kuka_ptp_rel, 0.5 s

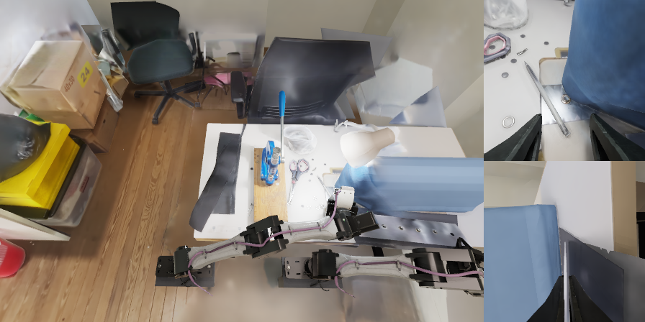R joints -96 144 99 -9 -63 36, 95 -782 37, 86 -36 -37, -36 9 -93, 3. L joints -79 156 139 -39 -49 -58, 245 -349 69, 81 -20 -54, -16 -98 13, 44. Camera -93 18 984, 48 1 -88, 1 -100 -1

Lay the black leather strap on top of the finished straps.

R: GRIP(0.0)
L: PTP_REL {A1 -0.04, A2 -0.03, A3 0.06, A4 -0.27, A5 -0.11, A6 -0.01}
L: GRIP(44.4)
